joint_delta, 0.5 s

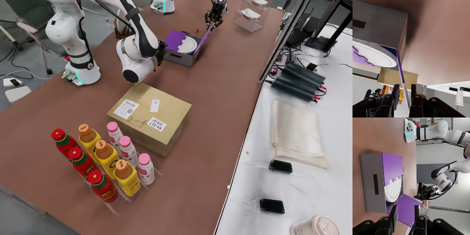R joints 21 9 -28 -140 77 91 121, 422 -313 231, -9 97 -20, -1 20 98, 30. L joints -8 23 -17 -121 -88 133 -58, 535 133 169, 6 -87 -49, 96 19 -21, 19. Camera 846 -1122 841, -22 55 -80, 90 44 6

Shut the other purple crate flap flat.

R500500500500500500500501 L504421478396431493809499
